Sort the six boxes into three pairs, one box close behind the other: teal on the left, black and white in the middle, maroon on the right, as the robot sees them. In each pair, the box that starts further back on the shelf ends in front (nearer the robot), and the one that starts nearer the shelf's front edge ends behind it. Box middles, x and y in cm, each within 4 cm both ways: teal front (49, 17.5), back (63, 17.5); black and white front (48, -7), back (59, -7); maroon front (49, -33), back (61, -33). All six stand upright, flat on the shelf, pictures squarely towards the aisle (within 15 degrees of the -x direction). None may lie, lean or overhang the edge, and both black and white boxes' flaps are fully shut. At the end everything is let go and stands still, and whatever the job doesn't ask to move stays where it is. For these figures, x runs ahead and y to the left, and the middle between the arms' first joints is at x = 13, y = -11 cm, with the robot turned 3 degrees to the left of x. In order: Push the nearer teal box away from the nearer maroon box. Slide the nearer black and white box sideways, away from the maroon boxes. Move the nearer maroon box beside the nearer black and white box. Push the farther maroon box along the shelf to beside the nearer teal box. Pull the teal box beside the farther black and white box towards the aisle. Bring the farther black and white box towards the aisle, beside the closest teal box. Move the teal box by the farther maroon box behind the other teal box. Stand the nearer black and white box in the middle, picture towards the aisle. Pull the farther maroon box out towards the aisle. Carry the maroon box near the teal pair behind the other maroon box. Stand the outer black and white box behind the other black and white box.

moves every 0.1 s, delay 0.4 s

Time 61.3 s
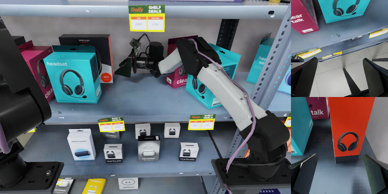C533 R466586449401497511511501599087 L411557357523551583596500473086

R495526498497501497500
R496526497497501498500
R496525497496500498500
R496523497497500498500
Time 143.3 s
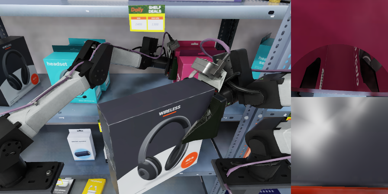C533 R517567320413508451451502587062 L548585431599514494494497400075

L500501503
L500501503
L500501502
L499501502
L499501502
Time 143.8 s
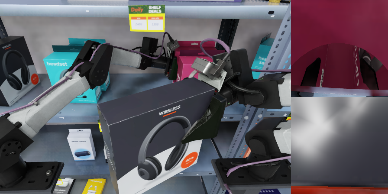C533 R517567320413508451451502587062 L548585431599513493494497400075

L499501502
L500501502
L500501502500499500514
L499501501500499500513
L500501501500499500512
hold
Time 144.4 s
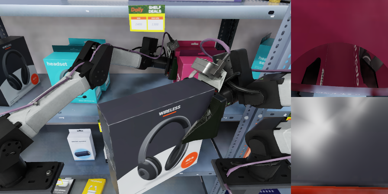C533 R517567320413508451451502587062 L548585431599513493494497400074

L500503498
L500503498
L500503498
L501502498
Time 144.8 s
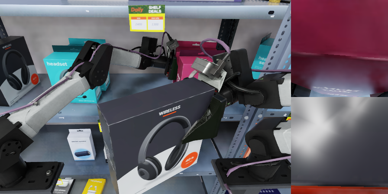C533 R517567320413508451451502587062 L548584432599512494495498400086

L501500498
L501499498
L501499498
L501499498
